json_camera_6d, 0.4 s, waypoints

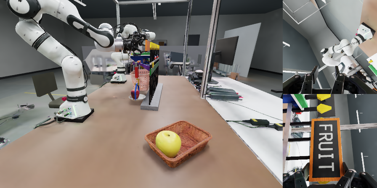R 38 -351 949, 99 -4 14, 1 -94 -34, 74. L -90 -591 1366, -67 32 -67, 46 89 -3, 43. Camera 454, 0 -95 -32
{"right": {"position": [0.038, -0.351, 0.949], "rotation": [-0.149, -0.338, 0.929, 0.010, -0.940, -0.340], "gripper": 0.074}, "left": {"position": [-0.090, -0.591, 1.366], "rotation": [-0.583, 0.326, 0.744, 0.457, 0.889, -0.032], "gripper": 0.043}}

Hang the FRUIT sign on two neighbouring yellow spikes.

{"right": {"position": [0.042, -0.353, 0.950], "rotation": [-0.151, -0.322, 0.934, 0.003, -0.945, -0.326], "gripper": 0.034}, "left": {"position": [-0.090, -0.591, 1.366], "rotation": [-0.582, 0.325, 0.745, 0.457, 0.889, -0.030], "gripper": 0.044}}
